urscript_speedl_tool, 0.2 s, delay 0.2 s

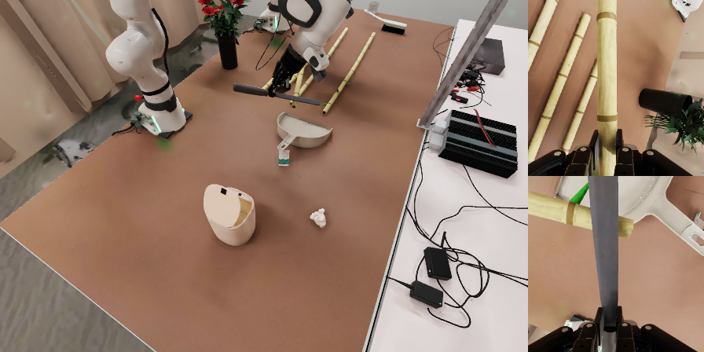R 14 543 781, -50 87 5, 10 11 -99, 17. L 198 519 1251, -69 72 9, -72 -69 3, 21. Camera 770, -2 79 61, 100 3 0

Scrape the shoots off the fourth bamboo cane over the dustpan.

speedl(in_tool([-0.021, 0.099, 0.033, -0.01, 0.01, -0.01]), a=5) # right
rq_move(254) # right
speedl(in_tool([0.000, 0.000, 0.000, 0.00, 0.00, 0.00]), a=5) # left
rq_move(254) # left
